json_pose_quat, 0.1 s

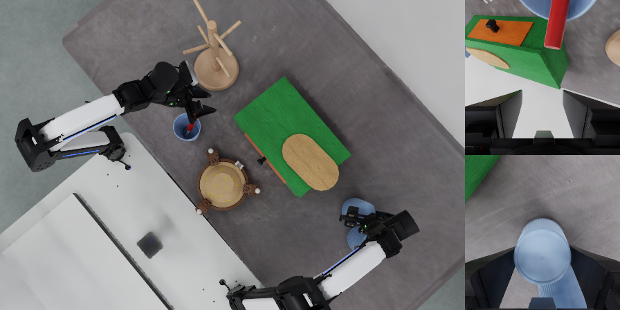R 445 -347 91, 26 21 -94, 61 -79 -1, 62. L 307 179 180, 61 -54 -59, 35 84 -41, 51. Camera 176 -70 1286, 7 9 -99, 75 -66 0
{"right": {"position": [0.445, -0.347, 0.091], "rotation": [0.057, -0.933, -0.320, -0.157], "gripper": 0.062}, "left": {"position": [0.307, 0.179, 0.180], "rotation": [0.368, 0.088, 0.886, -0.266], "gripper": 0.051}}

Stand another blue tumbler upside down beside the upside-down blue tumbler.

{"right": {"position": [0.446, -0.347, 0.087], "rotation": [0.059, -0.932, -0.322, -0.159], "gripper": 0.051}, "left": {"rotation": [0.368, 0.088, 0.887, -0.266], "gripper": 0.050}}
